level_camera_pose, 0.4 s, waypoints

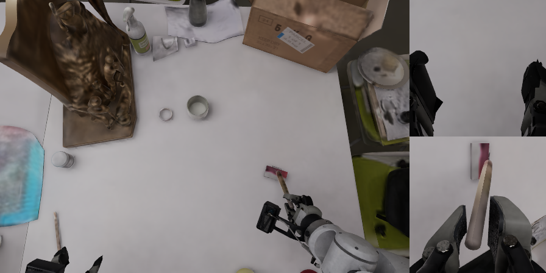R 242 724 -5, -13 87 47, 26 -42 87, 20. L -314 698 -143, 14 64 76, 98 0 -18, 80. Camera 940, 0 97 25, 100 0 0
R560681249487587547526458587020 L421674214514564576598500482080

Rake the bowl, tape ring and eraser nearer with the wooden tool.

R559677243487588546525458587000
